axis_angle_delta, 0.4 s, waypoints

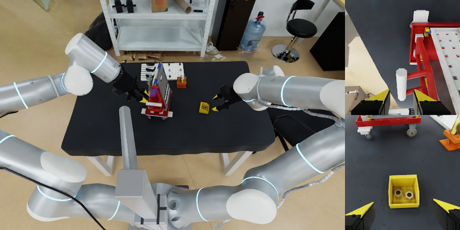R 545 -301 74, 11 63 -77, 98 -18 0, 71. L 452 81 240, -7 -63 -77, 99 -12 1, 28. Camera -115 -42 965, 55 -1 -84, 1 -100 2

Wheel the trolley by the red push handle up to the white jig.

right position: 1.0 4.6 -5.2; rotation: 0.46 -0.14 -0.88 1.0; gripper: 7.1
left position: 0.0 0.0 0.0; rotation: 0.02 -0.98 -0.20 0.1; gripper: 2.8
